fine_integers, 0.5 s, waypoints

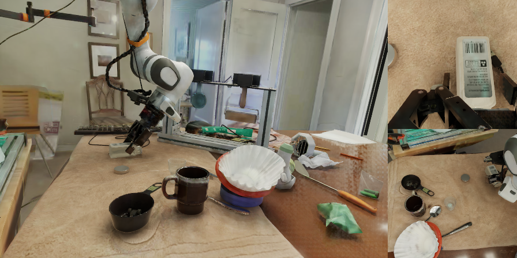R 380 160 26, -59 1 -81, 1 100 1, 66. Camera 209 -652 295, 45 86 -22, 89 -45 7
38042,15979,2634,-129,-25099,-157,6583

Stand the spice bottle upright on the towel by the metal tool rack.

37902,15705,2545,2,-25266,-7,396
